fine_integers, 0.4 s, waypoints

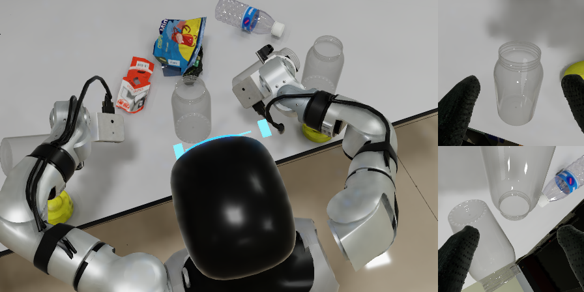R 424 -202 120, 61 -31 -73, 79 36 50, 73. L 373 218 112, 40 13 -91, -91 16 -38, 73. Camera -213 107 967, 50 -15 -85, -28 -96 0
42429,-20237,12013,14472,19134,1657,7338,37255,21785,11182,-17934,20540,-2350,7329

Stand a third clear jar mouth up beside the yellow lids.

46111,-18890,5965,14707,19740,2709,7395,37402,22378,10609,-18014,20423,-2384,7400
